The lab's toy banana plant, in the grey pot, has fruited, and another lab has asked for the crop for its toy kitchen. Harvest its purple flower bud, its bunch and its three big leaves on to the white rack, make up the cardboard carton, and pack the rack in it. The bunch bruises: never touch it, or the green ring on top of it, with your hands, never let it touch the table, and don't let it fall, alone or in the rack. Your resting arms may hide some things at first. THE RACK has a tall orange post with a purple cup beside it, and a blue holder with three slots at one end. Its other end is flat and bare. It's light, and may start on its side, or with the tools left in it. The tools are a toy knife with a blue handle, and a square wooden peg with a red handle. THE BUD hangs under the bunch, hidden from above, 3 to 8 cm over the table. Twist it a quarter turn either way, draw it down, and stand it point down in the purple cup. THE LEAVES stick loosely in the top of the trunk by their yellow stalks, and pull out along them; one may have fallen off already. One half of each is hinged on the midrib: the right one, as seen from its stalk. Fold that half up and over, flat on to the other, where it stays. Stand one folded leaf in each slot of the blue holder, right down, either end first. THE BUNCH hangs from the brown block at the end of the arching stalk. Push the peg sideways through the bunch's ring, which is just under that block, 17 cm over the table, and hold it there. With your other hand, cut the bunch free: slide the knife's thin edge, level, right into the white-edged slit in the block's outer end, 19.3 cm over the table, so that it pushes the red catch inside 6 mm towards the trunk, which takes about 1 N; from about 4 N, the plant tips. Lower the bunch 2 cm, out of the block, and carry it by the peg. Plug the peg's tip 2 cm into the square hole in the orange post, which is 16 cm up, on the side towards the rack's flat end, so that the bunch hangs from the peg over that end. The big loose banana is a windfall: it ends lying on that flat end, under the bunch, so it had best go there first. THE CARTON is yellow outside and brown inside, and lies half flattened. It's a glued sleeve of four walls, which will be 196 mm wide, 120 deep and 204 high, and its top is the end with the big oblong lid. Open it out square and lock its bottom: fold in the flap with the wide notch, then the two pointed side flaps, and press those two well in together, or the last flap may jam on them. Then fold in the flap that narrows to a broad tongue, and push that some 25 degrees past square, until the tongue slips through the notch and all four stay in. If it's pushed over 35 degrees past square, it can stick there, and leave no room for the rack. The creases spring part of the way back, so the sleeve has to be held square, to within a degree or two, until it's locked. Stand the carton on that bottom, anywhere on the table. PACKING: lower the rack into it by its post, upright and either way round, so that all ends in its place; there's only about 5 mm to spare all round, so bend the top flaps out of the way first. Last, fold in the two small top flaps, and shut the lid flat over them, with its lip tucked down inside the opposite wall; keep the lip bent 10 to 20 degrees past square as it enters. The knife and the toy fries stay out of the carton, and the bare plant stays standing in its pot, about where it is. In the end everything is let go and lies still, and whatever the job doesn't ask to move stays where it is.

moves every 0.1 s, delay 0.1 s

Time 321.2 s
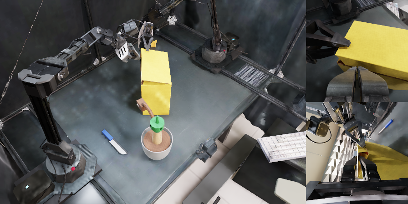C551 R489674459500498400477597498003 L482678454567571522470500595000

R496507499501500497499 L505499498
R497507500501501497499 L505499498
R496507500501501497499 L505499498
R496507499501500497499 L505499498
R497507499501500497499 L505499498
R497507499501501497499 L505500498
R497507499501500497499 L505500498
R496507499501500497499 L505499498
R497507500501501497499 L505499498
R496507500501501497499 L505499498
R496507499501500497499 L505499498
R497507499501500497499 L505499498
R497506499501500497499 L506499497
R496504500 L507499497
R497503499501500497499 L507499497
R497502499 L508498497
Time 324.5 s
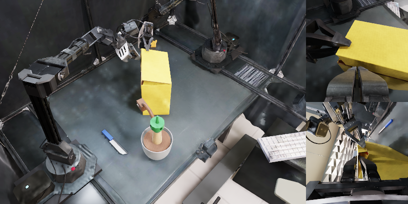C551 R489674459501498400477597498002 L482678454566572522469500595000

R499496499 L505498497
R499497500 L505498497
R499497500 L505498497
R499497500 L505498496
R499497499 L505498497
R499497499 L505498497
R499497499 L505498497
R499497500 L505498497
R499497500 L505498497
R499498500 L505498497
R499497500 L505498497
R499497500 L504497498
R499498500 L504498498
R498498500499500502499 L505498497
R497497500499500504499 L506498497
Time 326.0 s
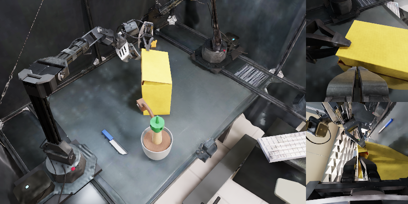C551 R489674459501499400477597498002 L482678454566572522469500595000

R498498500499500503499 L508498497
R497498500 L508498497
R496498501 L506497499
R496498502 L504498499
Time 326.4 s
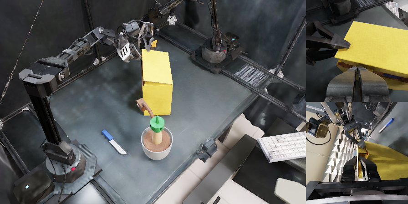C551 R489674458502499400477597498002 L483678453566572521470500595000

R496497502499501503499 L504497499
R496498502 L504498498
R496498502 L504497499
R496498502 L504498499
R496498502 L504498499
R496498502 L504497498
R496498502 L504498498
R496498502 L504498499
R496498502 L504498499
R496498502 L504497498
R496498502 L504498499
R497498501 L504498498
R496500502499501501499 L504498499
R497502502499501499499 L504498499
R496505502500501497499 L502499498
R497507502500501496499 L502500499
R496508502500501495499 L502500498
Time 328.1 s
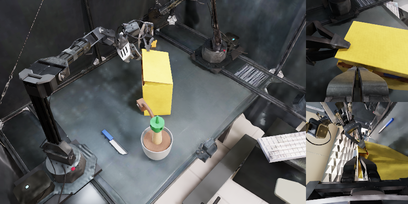C551 R489674458502499400477597498002 L484678453566572521470500595000

R497510502500501495499
R497509502500501496499 L502499499
R497509502500501496499 L502498499
R497509501500501497499 L502498498
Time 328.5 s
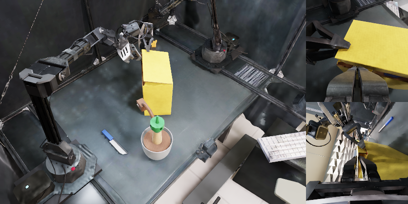C551 R489675458502499400480598498002 L484679453566572521470500595000

R497508502 L502498498
R497508502 L502497498
R497508502 L502497498
R497508502 L501497499
R497508502 L502497498
R497508502 L502497498
R497508502 L502496498
R497508502 L502497498
R497508502 L501497499
R497508501 L501497499
R497508502 L502497498
R498508502 L497497497
R498509502500501497499 L491496496
R499510502500501497499 L489483495
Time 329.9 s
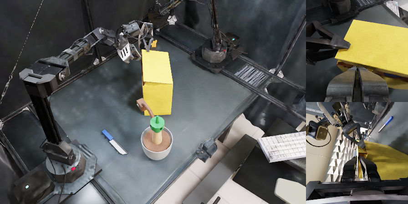C551 R489675458502499400481598498002 L484679453566572521470499596000

R499510502500501497499 L487472494
R499509503 L488463492500500500500
R499509503 L490458493502501500500
R499509503 L500470485502506501500
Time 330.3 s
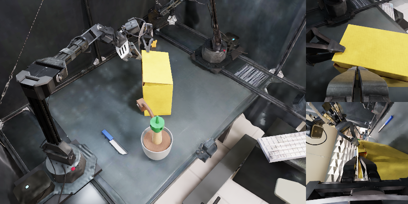C551 R489675458502499400482598498002 L484672449568572518473502596000

R500509503 L505486480501510503500
R501507503 L503495484501509504500
R501505503 L502498486501509504500
R501505503 L499499490502507503500
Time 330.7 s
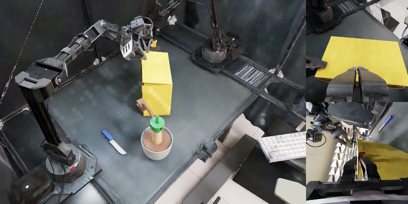C551 R489676458501498400484599498003 L490668440569572508486502599000

R500505502 L498501492501506503500
R501504501 L494501498501503502500
R501504501 L490506503
R501504501 L487509509501498502500
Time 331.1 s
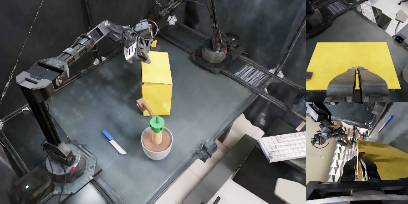C551 R489676458501497400484599497003 L494668435568573502495502600000

R501504501 L485513509501497502500
R501504501 L485512509500497502500
R501504501 L485512508499497502500
R501504501 L486512507499497502500
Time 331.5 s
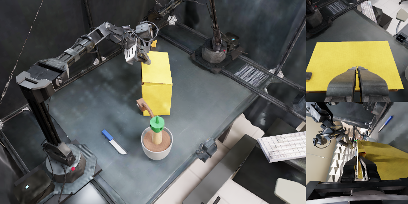C551 R489676458501497400484599497003 L494669435569573503496500600000

R501504501 L486514508500497502500
R501504501 L485516509499497502500
R501504501 L486513508499497502500
R501504501 L486510508499497502500
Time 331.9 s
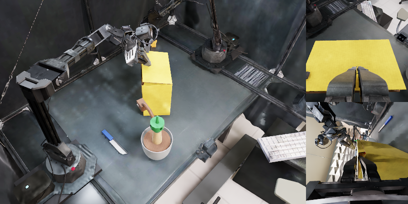C551 R489676458501497400484599497003 L494672435569573503495500600000

R501505501 L485508508500497502500
R501504501 L486508508500498502500
R501504501 L485507508499497502500
R501504501 L485506508499497502500
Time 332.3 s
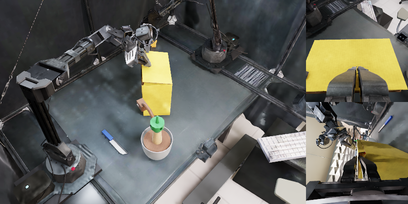C551 R489676458501497400484599497003 L494672435569573503496500600000

R501504501 L486506507499497502500
R501504501 L489505506499498502500
R501504501 L494503503
R501505501 L496502503
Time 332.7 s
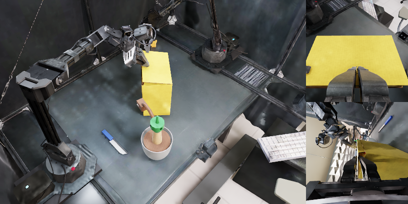C551 R489676458501497400484599497003 L492673436568573503494501600000

R501505501 L496502503
R501505501 L496503503
R501505501 L497501503
R501504501 L497503503
R501505501 L497502503
R501504501 L497502503
R501504501 L497502502
R501505501 L497501503
R501505501 L497502503
R501505501 L498502502
R501504501 L497502503
R501505501 L497502502
R501504501 L498503502
R501505501 L497502503
R501502500500500500514 L497502503
R500499500500500500508 L497502502
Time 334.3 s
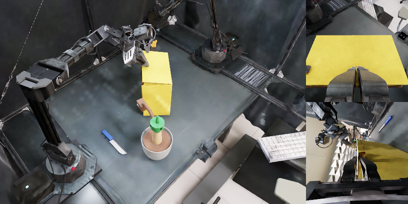C551 R489676458501497400484599497003 L491673436568573503494501600000

R500500500500500500505 L497503502
R501502499
R501502508
R501502518
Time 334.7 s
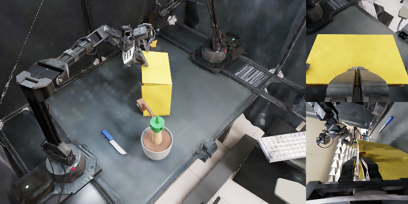C551 R489675458500496400484599496008 L491674437568574503494501600000

R500502526
R500501529 L502500499
R502499527500499501523 L504497497
R502497523500498501523 L505497497
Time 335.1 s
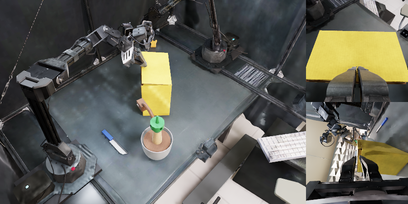C551 R488678467499497400486599498012 L489675438566575504493501600000

R501496520500498502513 L504497497
R501495515 L504497497
R501496507 L503500498
R501496502 L502505498
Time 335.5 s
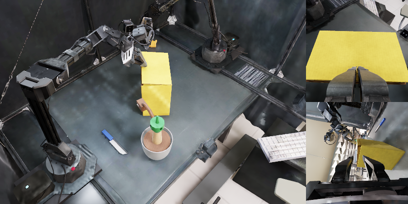C551 R488678474499497400486599498030 L489675438567574504493501600000

R502495498 L501507499
R501494498 L500508499
R500495498 L499508499
R501496498 L499508500
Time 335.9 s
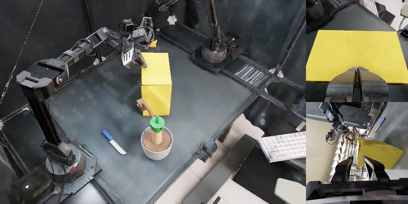C551 R489678475499497400485599498030 L490676438567574504493501600000

R501496499 L498510500
R501498498 L498509500499501501500
R501498498 L498507500
L498506500
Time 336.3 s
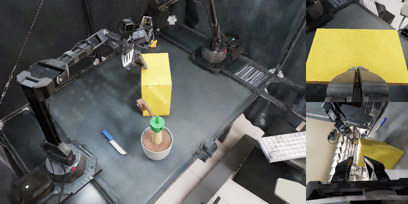C551 R488677475500497400485599497030 L490678437568574504493501600000

R501498499 L498506501
L498505501
L498505500
L498505501
L499505500
L498505501
L498505501
L499506500
L499506500
L498505501
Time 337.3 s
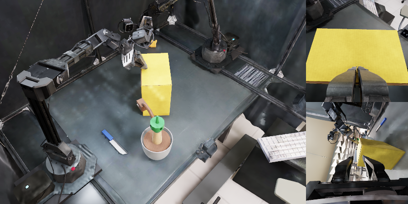C551 R489677474500497400484599497030 L490678437568573504493501600000

L498506501
L493488501500500502530
L488469500500500501530
L479457500500500501522
L472447502503500499505
L467444502503500499500
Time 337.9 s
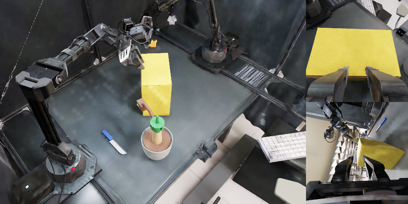C551 R489677474500497400484599497030 L484670437566575500495504600030

L467444500503499499500
L478460500503499499500
L489475500504499499500
L497485500503500499500
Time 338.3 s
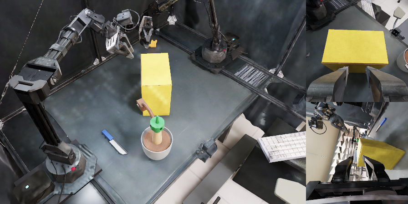C551 R489677474500497400484599497030 L476659437566575501494504600030

L499487499
L500488499
L500489500503500499500
L500490500
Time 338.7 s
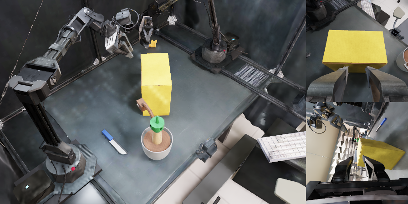C551 R489677474500497400484599497030 L476658437566575501494503600030

L500494500
L500497500
hold
hold
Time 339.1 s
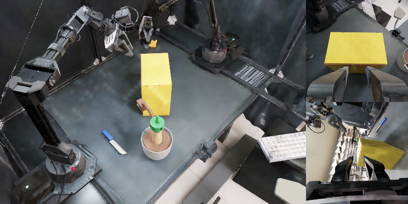C551 R489677474500497400484599497030 L476656437567575503494502600030

hold
hold
hold
hold
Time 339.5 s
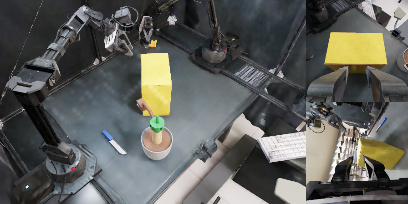C551 R489677474500497400484599497030 L476656437567575503494501600030

hold
hold
hold
hold
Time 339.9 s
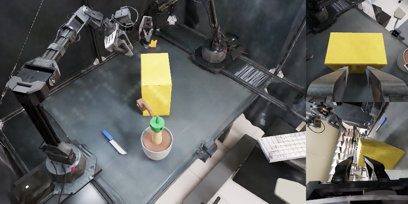C551 R489677474500497400484599497030 L476656437567575503494501600030

hold
hold
hold
hold
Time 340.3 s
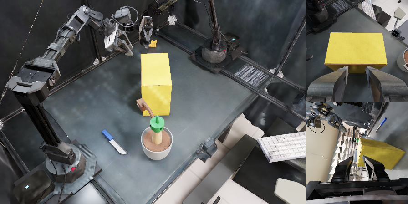C551 R489677474500497400484599497030 L476656437567575503494501600030

done
